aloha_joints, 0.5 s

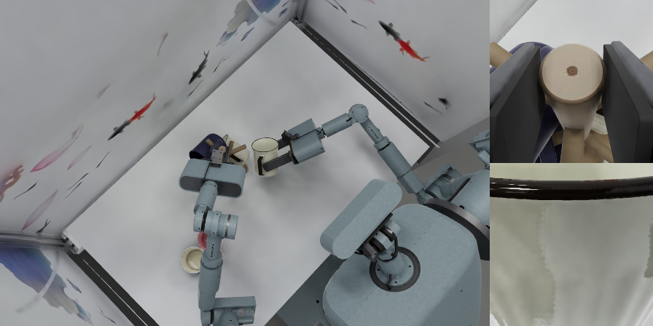R joints 137 -90 -84 -95 66 79 -26, 436 -79 183, 36 87 -34, 53 -49 -69, 77. L joints -154 -99 134 -117 -15 95 -2, 525 20 305, 40 -57 -72, -81 -58 1, 25. Camera 277 179 1443, 15 -16 -98, -71 -70 0
[-2.696, -1.736, 2.339, -2.040, -0.263, 1.665, -0.027, 0.28, 2.386, -1.572, -1.468, -1.657, 1.155, 1.372, -0.451, 0.87]

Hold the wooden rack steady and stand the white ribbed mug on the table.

[-2.696, -1.736, 2.339, -2.040, -0.263, 1.665, -0.027, 0.21, 2.291, -1.563, -1.531, -1.600, 1.164, 1.280, -0.954, 0.80]
